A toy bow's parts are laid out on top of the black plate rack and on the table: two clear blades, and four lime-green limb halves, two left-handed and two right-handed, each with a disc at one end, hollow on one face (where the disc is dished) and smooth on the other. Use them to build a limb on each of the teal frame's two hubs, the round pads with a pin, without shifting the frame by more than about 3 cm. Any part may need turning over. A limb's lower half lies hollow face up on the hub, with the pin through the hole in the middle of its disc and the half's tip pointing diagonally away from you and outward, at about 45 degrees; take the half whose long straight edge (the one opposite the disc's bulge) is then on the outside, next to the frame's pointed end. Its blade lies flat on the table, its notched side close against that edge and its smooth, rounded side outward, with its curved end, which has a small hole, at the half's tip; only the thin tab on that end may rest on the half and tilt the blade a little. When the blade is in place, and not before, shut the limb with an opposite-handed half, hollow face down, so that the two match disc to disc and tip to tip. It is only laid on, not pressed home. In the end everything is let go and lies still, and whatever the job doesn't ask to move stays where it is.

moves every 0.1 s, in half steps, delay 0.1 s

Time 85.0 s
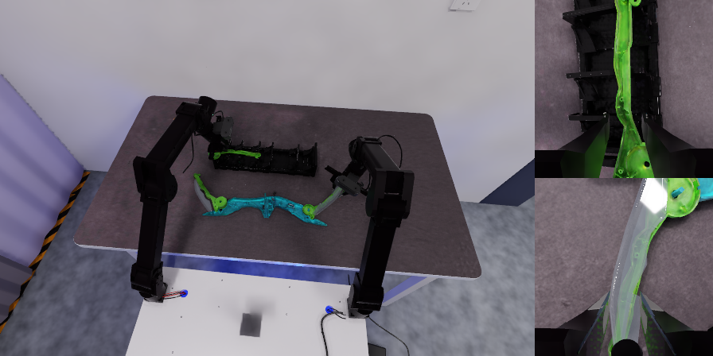C555 R563723385472596490418482555025 L462703426536591522487528405029

R512518497498490496490
R512518497498492494490
R510520497498496494490
R510520495496498496490
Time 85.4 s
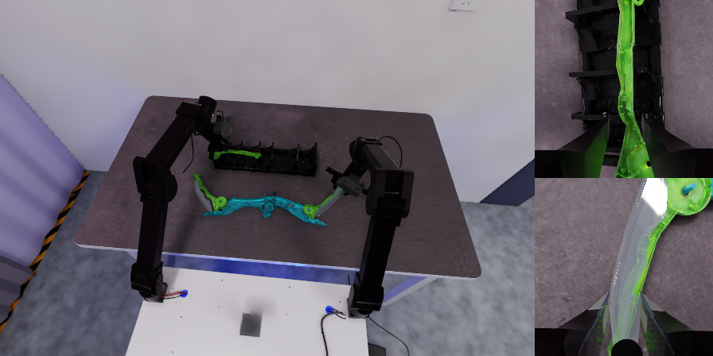C555 R564725385473596490416482551025 L462703426535591523487529405029

R508518493496500496490
R507514491494500496490
R505510492496500496490
R505510492494500496490
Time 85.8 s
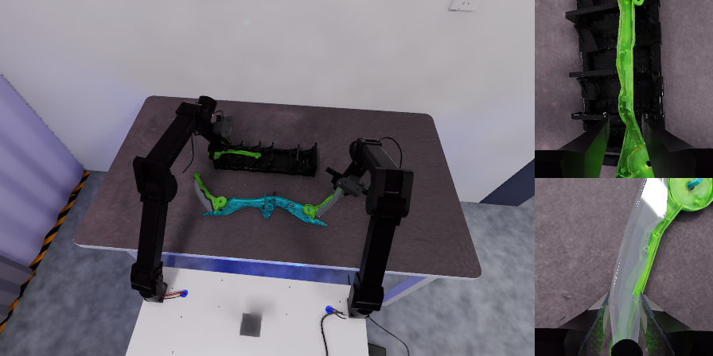C555 R564726386473596490415482550025 L462703427535591523487529405029

R505510492494500496490
R505508490496500496490
R503506492
R502504494
hold
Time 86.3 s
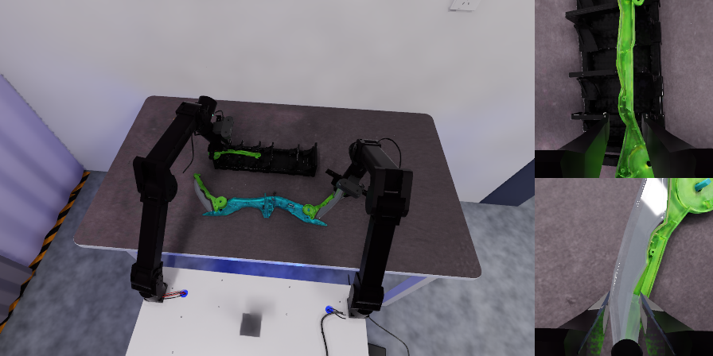C555 R565727385474596488415484550025 L462703427535591523487529405029

hold
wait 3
R500502502 L508518505
R500506504498498500490 L517538509498502498500
R500510502 L519550511
